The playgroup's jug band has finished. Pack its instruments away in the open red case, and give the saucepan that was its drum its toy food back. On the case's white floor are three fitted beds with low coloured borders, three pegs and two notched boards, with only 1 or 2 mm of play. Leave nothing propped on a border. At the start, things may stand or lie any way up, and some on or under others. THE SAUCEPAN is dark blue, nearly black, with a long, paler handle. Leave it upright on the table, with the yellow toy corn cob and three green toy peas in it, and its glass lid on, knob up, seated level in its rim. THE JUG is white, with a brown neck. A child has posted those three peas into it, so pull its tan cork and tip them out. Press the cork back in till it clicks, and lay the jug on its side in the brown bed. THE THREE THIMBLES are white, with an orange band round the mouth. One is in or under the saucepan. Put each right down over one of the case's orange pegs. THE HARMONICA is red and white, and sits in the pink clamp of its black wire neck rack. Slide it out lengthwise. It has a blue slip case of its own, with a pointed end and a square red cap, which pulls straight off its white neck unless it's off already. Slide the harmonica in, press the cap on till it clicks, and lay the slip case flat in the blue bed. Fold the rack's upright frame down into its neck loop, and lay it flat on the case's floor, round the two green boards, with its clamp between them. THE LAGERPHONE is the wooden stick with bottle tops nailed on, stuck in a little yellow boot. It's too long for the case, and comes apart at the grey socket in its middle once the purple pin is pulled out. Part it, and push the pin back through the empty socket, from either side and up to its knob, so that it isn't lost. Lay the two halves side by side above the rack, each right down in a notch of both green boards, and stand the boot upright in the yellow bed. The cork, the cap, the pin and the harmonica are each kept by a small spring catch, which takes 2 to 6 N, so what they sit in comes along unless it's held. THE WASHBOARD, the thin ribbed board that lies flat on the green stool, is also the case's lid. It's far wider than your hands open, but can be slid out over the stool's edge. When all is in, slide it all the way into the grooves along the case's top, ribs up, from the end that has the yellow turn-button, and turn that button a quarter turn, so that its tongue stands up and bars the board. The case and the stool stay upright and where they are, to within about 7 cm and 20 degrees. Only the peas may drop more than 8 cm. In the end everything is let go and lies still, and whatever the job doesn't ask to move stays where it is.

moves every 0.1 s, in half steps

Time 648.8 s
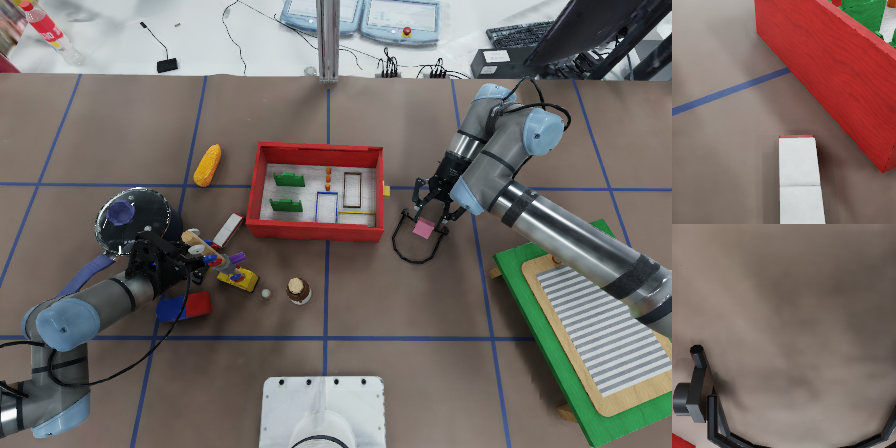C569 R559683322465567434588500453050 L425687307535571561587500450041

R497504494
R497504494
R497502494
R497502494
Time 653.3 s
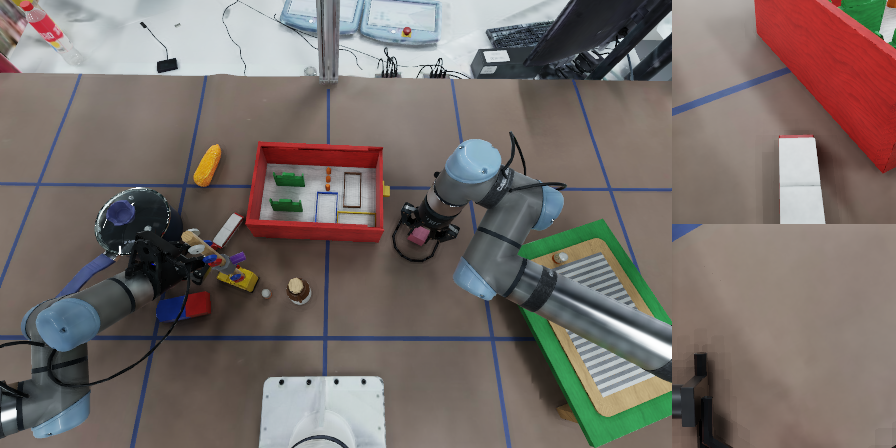C569 R557692319495600493588501453041 L425687307535571561587500450041

R499510496514498489490
R499512496514500489490
R499510496513500492490
R499508496509500494490
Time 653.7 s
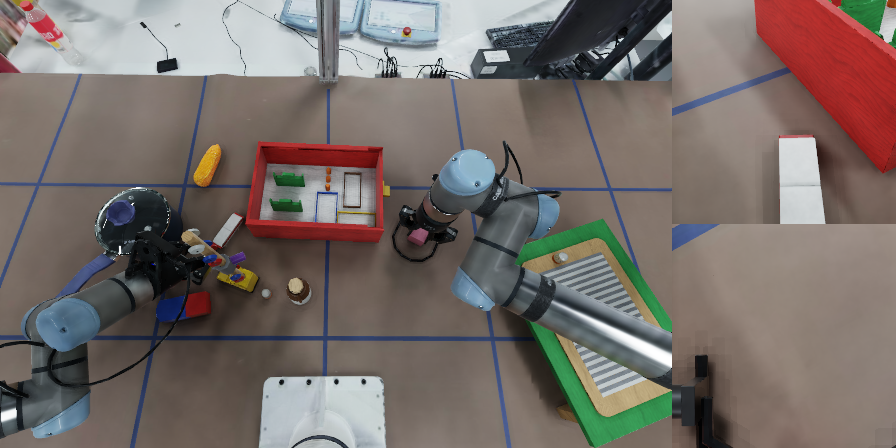C569 R557693319499600499588501453041 L425687307535571561587500450041

R499506494505500495490
R499506494
R499506494
R499506494
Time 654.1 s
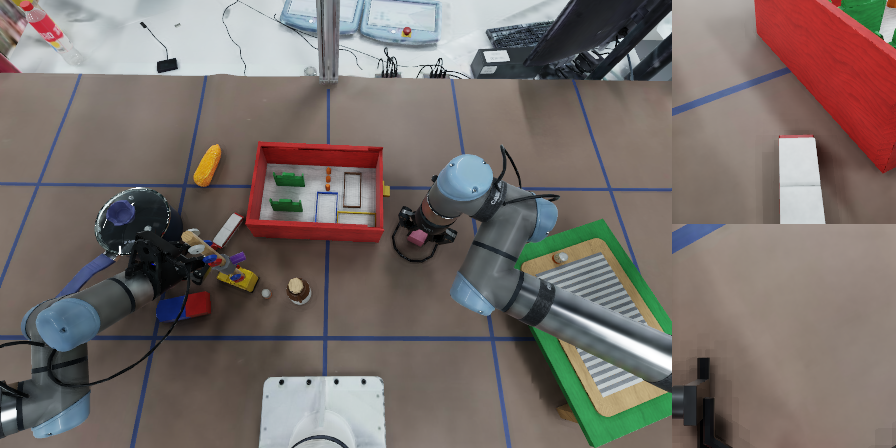C569 R557693319500600502588500452041 L425687307535571561587500450041

R499504496
R499504496
R499504496
R499504496
R499504496
R499504496
R499502496
R499502496
R499502496
R499504496
R499492496
R499480496
R499468496
